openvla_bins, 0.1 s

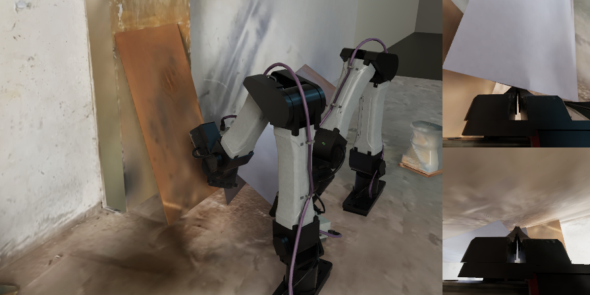R 139 172 1157, -42 74 53, -75 4 -66, 0. L 18 95 1221, 21 10 97, 97 13 -22, 0. Camera 631, -1 -92 -39

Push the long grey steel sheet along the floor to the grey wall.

129 128 129 129 129 128 0 128 127 129 129 128 129 0
